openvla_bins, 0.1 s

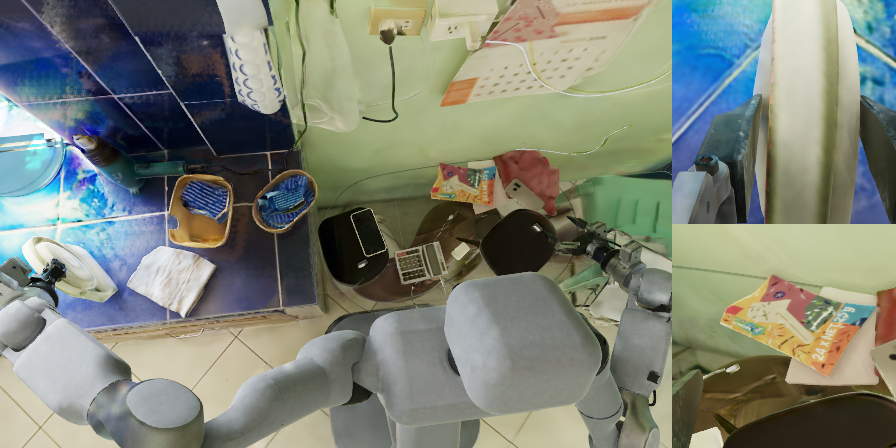R 638 2 1235, -40 -51 76, 87 -48 14, 88. L -649 96 955, -47 -27 84, 70 -70 17, 40. Camera 1569, 0 -25 -97

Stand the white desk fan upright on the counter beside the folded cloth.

128 128 128 128 128 128 255 128 128 129 128 128 128 0
